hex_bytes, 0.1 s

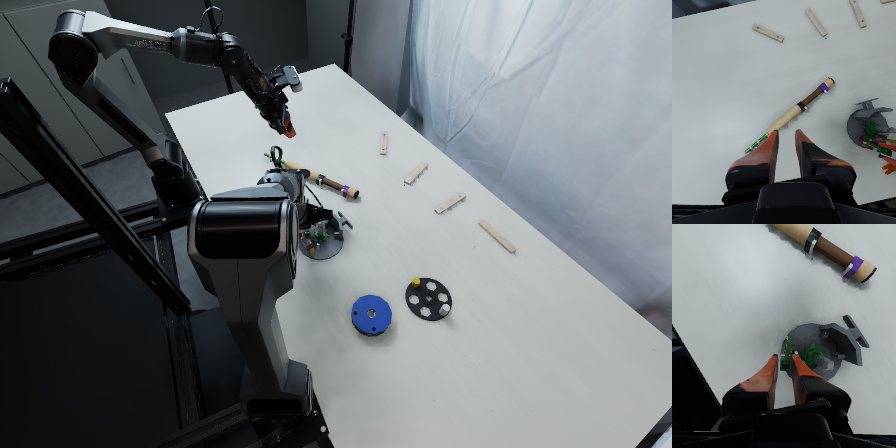R -83 618 473, 0 94 35, 100 0 0, 12. L -114 516 698, 40 90 15, 32 1 -95, 18. Camera 688, 1 79 61, 100 -1 0

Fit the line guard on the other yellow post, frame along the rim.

7F7801816800800800FFF800800800800800800D32
